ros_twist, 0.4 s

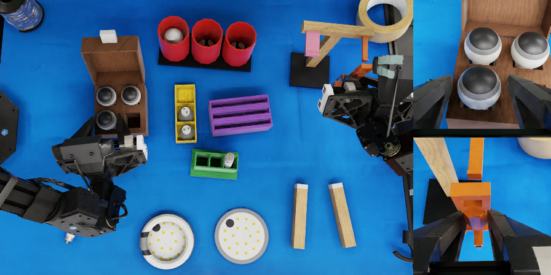R 76 -275 123, 78 -2 -63, -4 -100 -1, 17. L 13 186 61, 91 8 -40, 11 -99 5, 47. Camera -145 21 757, 17 -4 -98, -1 -100 4

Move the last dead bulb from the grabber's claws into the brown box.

right_twist: {linear: {x: 0.005, y: -0.002, z: 0.000}, angular: {x: 0.01, y: 0.00, z: -0.01}}
right_gripper: {position: 0.000}
left_twist: {linear: {x: -0.039, y: 0.000, z: 0.056}, angular: {x: 0.00, y: 0.00, z: 0.00}}
left_gripper: {position: 0.048}
